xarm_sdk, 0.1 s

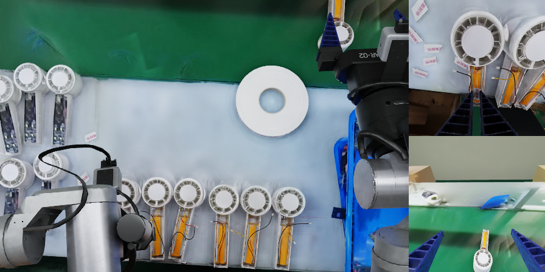R 536 -221 223, 96 14 -25, 14 -99 -3, 103. L 167 143 47, 1 0 -100, 18 -98 0, 12. Camera 193 4 1005, 17 1 -99, 7 -100 0
right.set_servo_cartesian([535.7, -221.5, 223.1, -172.6, -75.1, 0.7])
right.set_gripper_position(850)
left.set_servo_cartesian([166.6, 143.2, 47.4, -180.0, -0.4, 10.3])
left.set_gripper_position(98)

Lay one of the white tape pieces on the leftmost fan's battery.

left.set_servo_cartesian([166.0, 142.8, 45.0, -180.4, -0.2, 10.4])
left.set_gripper_position(236)
